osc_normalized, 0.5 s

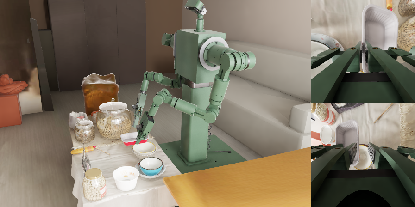R 454 -76 201, 36 32 -88, -7 -93 -36, 29. L 479 58 151, 27 -37 -89, -6 -93 36, 5. Base. Camera 911 1572 976, -32 -88 -34, -94 34 0

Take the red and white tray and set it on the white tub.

[-0.164, -0.424, 0.170, 0.001, -0.001, -0.003, 0.30, 0.211, 0.464, -0.062, -0.005, 0.006, 0.058, 1.00, 0.000, 0.000, -0.002]
